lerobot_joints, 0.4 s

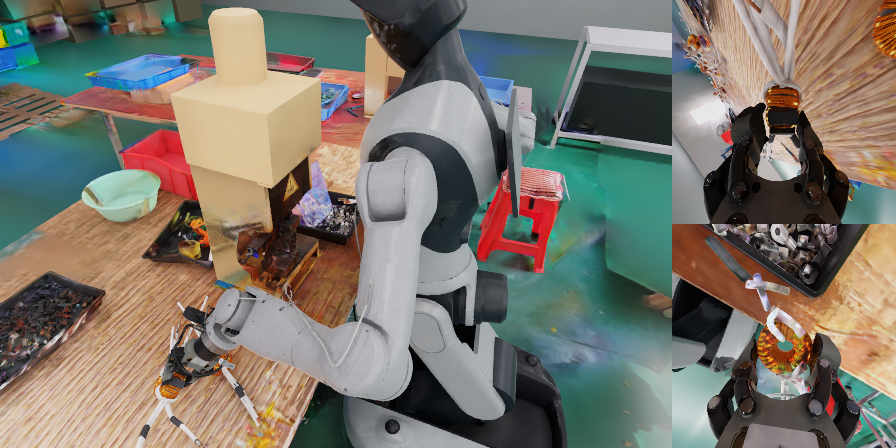R joints -146 -59 126 -127 -55 -34 51, 156 -393 100, 30 17 -94, 53 -85 1, 74. L joints 101 -32 -81 -106 95 -14 -50, 386 506 130, 58 39 -72, -63 -35 -70, 39. Camera -109 819 951, 28 -73 -63, -93 -37 1
{"right_j1.pos": -146.1, "right_j2.pos": -58.7, "right_j3.pos": 126.2, "right_j4.pos": -127.1, "right_j5.pos": -55.5, "right_j6.pos": -34.4, "right_j7.pos": 51.0, "right_grip.pos": 61, "left_j1.pos": 100.8, "left_j2.pos": -31.9, "left_j3.pos": -81.3, "left_j4.pos": -106.1, "left_j5.pos": 95.0, "left_j6.pos": -14.4, "left_j7.pos": -49.7, "left_grip.pos": 32}

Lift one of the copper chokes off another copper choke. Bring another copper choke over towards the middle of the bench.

{"right_j1.pos": -145.5, "right_j2.pos": -58.1, "right_j3.pos": 119.2, "right_j4.pos": -132.8, "right_j5.pos": -59.0, "right_j6.pos": -31.8, "right_j7.pos": 53.8, "right_grip.pos": 27, "left_j1.pos": 99.5, "left_j2.pos": -35.4, "left_j3.pos": -80.1, "left_j4.pos": -106.2, "left_j5.pos": 96.8, "left_j6.pos": -11.3, "left_j7.pos": -56.9, "left_grip.pos": 0}
